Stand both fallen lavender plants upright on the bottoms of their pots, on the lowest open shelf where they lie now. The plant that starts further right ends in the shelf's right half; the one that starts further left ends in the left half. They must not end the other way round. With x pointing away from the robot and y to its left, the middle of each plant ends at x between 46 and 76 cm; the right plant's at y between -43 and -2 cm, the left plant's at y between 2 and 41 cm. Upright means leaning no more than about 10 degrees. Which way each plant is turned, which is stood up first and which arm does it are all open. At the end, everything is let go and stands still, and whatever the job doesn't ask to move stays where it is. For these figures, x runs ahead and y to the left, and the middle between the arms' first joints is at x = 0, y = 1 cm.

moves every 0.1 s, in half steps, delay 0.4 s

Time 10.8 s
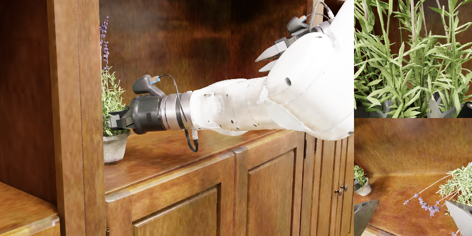C511 R556527548410542510527538589087e689450539 L458551488406515532532499595022e548519390

L496492502
L496492502
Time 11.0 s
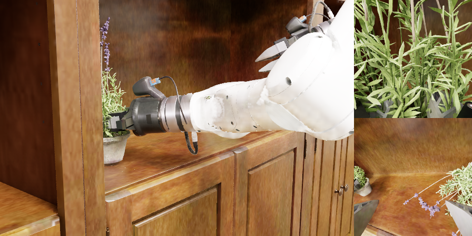C511 R556527548410542510527538589087e689450539 L458551488406515532532500595022e548519390

L498496501
hold
hold
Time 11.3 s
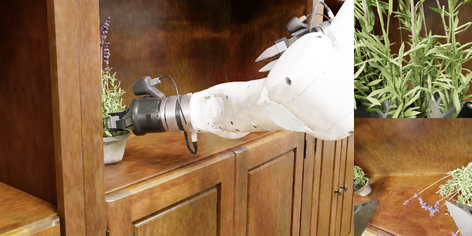C511 R556527548410542510527538589087e689450539 L458551488406514532532500595022e548519390

hold
L500504500
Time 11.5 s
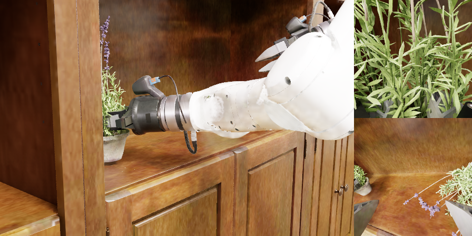C511 R556527548410542510527538589087e689450539 L457550488406514532532500595022e548519390

L500508500
L500512500
L500514500
L502516499
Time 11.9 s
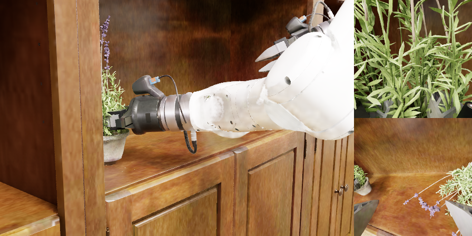C511 R556527548410542510527538589087e689450539 L457550488406514532532500595022e548519390

L503516501
L504518500
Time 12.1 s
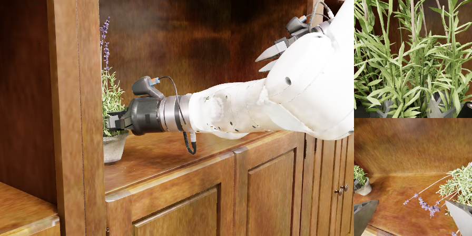C511 R556527548410542510527538589087e689450539 L457551488406513532532500595022e548519390

L500500500500500500490
hold
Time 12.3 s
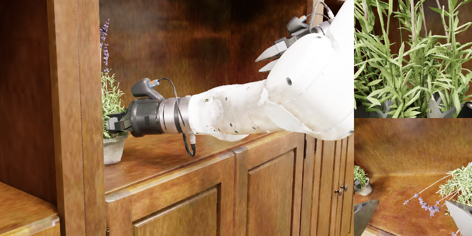C511 R556527548410542510527538589087e689450539 L457552488406513532532500595022e548519391

hold
hold
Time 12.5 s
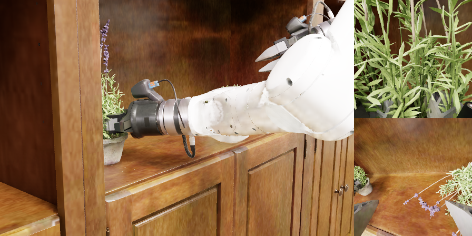C511 R556527548410542510527538589087e689450539 L457552488406512532532500595022e548519391

hold
L500502500500500500530
